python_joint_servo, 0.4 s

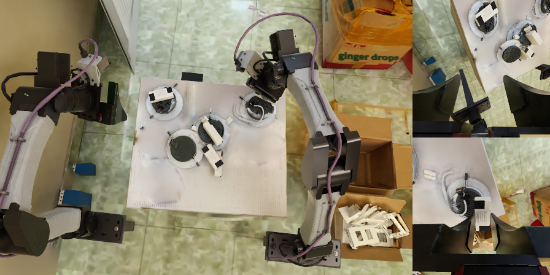R joints 16 126 106 -56 -15 -51, 441 -168 73, 16 31 -94, 93 -37 4, 30. L joints 2 81 72 -56 25 6, 294 251 185, 39 -42 -82, -24 -91 35, 86. Camera 31 -28 1037, 25 3 -97, 11 -99 0
right.servo_j([0.274, 2.193, 1.843, -0.973, -0.260, -0.893])
right.gripper.move(0.030)
left.servo_j([0.036, 1.414, 1.250, -0.985, 0.444, 0.103])
left.gripper.move(0.086)

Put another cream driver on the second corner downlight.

right.servo_j([0.285, 2.208, 1.845, -0.995, -0.275, -0.888])
right.gripper.move(0.000)
left.gripper.move(0.087)
